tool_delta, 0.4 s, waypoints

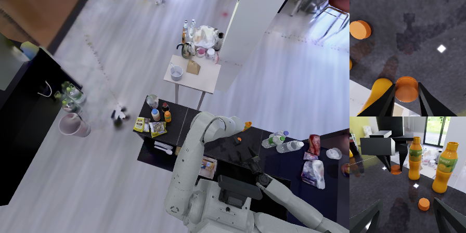R 475 1224 149, -38 17 91, 92 -1 38, 72. L 382 1251 275, 1 100 1, -94 1 -34, 31. Camera 1340, 0 95 31, 100 0 0

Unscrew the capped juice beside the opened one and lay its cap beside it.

R500498500501500500501 L504501542499501525469
